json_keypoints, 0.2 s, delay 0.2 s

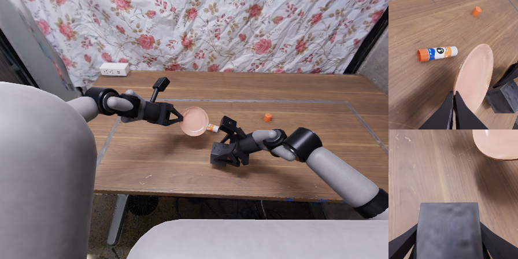R 439 -17 62, 16 75 -64, 97 -24 -4, 51. L 533 111 128, 35 -76 -55, -63 -62 47, 2. Base. Camera 63 61 561, 69 0 -72, 0 -100 0
{"right": {"points": [419.0, -107.1, 139.2, 404.0, -8.4, 63.6, 473.3, -25.6, 61.1]}, "left": {"points": [491.8, 202.2, 193.9, 526.3, 104.2, 132.8, 540.1, 117.9, 122.5]}, "base": [0.0, 0.0, 0.000]}

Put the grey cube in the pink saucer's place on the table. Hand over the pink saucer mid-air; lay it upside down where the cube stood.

{"right": {"points": [452.7, -41.2, 120.9, 454.1, 52.6, 44.5, 484.0, 46.1, 43.2]}, "left": {"points": [497.7, 219.9, 204.3, 559.3, 124.2, 164.9, 573.7, 137.4, 160.5]}, "base": [0.0, 0.1, 0.003]}
